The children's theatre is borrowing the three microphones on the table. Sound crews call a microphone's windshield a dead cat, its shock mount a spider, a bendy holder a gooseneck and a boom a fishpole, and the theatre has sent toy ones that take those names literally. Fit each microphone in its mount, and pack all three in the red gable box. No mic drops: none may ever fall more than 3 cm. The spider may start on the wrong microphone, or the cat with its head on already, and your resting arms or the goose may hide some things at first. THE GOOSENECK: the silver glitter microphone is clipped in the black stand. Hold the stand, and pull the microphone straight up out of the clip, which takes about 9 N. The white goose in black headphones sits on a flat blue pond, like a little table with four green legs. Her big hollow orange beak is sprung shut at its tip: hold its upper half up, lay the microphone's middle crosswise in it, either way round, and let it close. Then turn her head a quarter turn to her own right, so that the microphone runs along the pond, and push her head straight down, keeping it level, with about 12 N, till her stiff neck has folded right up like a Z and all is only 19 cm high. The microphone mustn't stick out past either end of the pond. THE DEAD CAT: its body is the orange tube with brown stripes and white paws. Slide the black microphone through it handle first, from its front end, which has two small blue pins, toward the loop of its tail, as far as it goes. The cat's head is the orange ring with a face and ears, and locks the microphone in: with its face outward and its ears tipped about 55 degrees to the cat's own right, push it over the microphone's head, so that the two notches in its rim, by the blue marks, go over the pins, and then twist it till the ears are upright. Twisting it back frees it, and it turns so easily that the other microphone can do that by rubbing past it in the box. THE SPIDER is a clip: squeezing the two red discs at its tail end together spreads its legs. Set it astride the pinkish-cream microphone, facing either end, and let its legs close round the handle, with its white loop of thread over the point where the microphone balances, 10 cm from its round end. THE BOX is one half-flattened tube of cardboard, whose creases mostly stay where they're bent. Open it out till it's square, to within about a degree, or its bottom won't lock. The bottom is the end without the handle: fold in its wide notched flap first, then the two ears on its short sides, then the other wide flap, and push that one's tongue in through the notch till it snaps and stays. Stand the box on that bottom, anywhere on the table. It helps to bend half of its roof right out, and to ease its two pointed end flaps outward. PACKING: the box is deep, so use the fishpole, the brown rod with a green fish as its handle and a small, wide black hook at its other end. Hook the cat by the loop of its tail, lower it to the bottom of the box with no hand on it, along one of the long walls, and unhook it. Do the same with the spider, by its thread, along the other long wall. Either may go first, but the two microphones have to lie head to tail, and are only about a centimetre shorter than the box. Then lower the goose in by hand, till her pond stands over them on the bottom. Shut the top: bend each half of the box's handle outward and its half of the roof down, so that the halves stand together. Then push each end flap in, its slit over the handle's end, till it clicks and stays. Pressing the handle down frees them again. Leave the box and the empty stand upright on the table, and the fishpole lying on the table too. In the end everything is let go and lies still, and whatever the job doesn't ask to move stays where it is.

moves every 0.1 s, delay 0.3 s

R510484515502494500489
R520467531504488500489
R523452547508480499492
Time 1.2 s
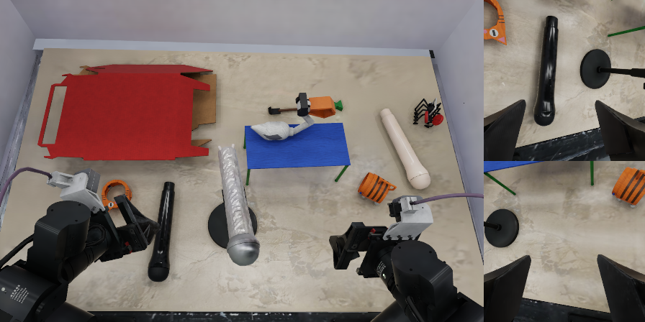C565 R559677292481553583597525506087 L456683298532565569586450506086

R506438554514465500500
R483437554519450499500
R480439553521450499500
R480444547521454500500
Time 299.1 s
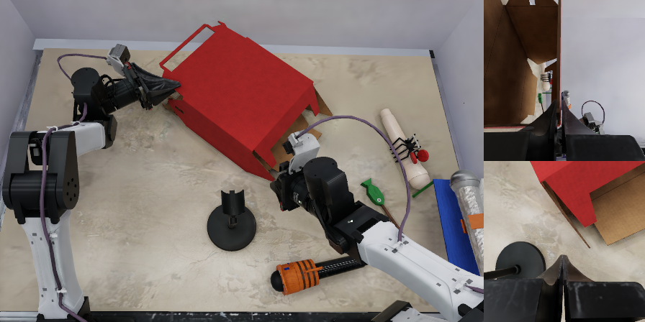C565 R523695325450552569586525544000 L470683385584498555498400499003

R500499490 L504504491499505500499
R500500489500502499500 L504504491499505500499
R501500493 L504504491499505500499
R503500495 L503504492499504500499
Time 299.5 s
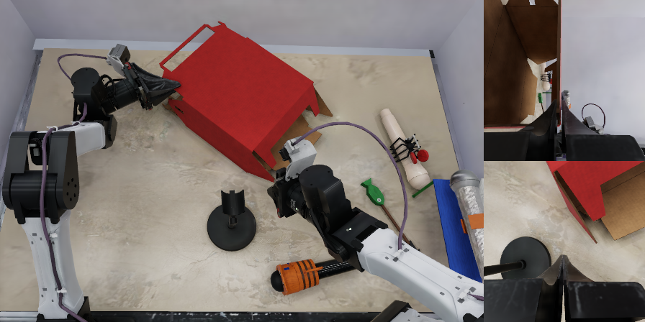C565 R521694322450552569586524544000 L470683385584498555498400499003

R503500498 L503504494499503500499
R503499499 L502504494
R503499499 L502504494
R503499499 L502504494
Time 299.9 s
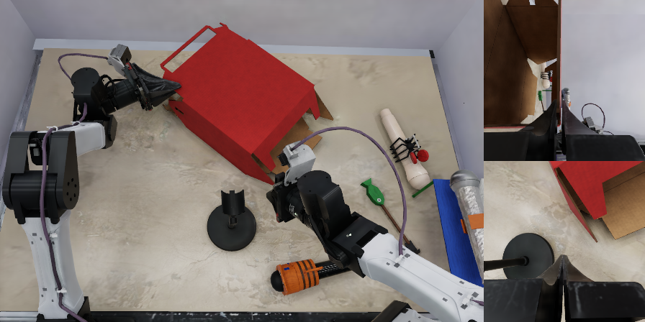C565 R521695320450552569586524545000 L471683384585498553498400499003

R503499499 L503504494
R503499499 L503504494
R502499498 L502504495
R501500498 L501504496
R501501498 L501503497
R501502499 L501503498
L501503498
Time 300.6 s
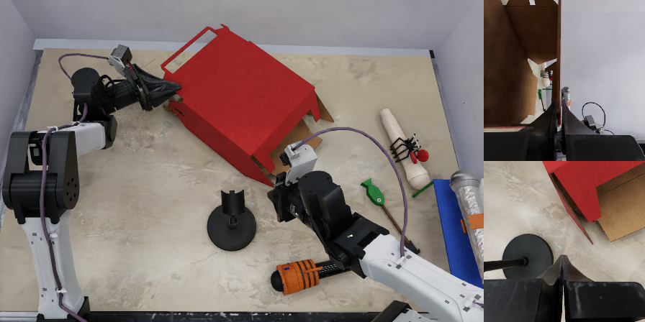C565 R521694320451552570587524543000 L471683383585498552498400499003

L501503498
L501503498
L501503498
L500503499
L500502499
hold
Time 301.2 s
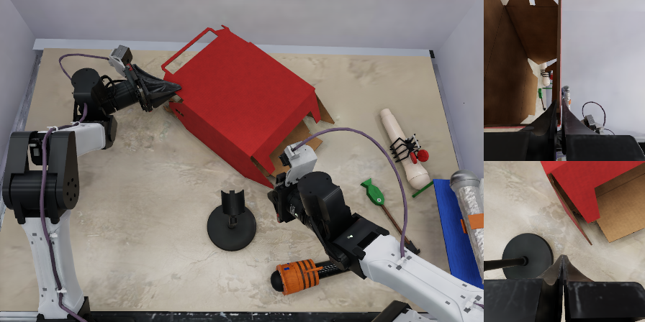C565 R521694320451552570587524543000 L471683383586498552498400499003

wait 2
R503497510
R506494521
R508492529
R507489535
R499485534503498501500
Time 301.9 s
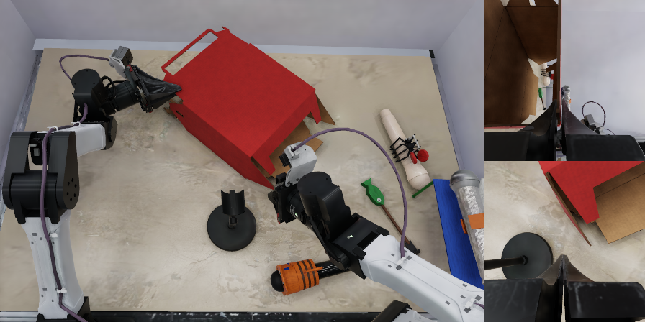C565 R522695320452553570587523543000 L471684383586498551498400499003

R492483531505496502500
R490487528505496502500
R490488528505496502500
R492488524506497502500
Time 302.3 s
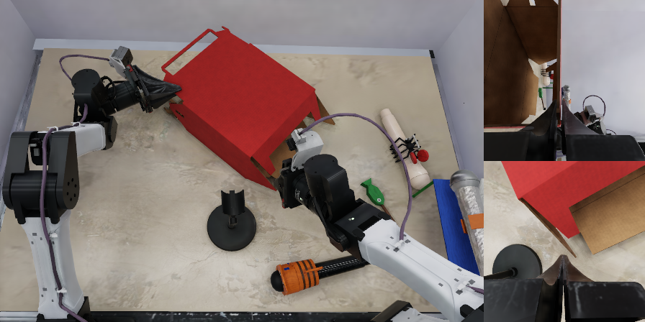C565 R525694328454554571589524539000 L471684383586498551498400499003

R493485520506497502500
R490487517506498502500
R487490518506498502500
R484494520506499502500
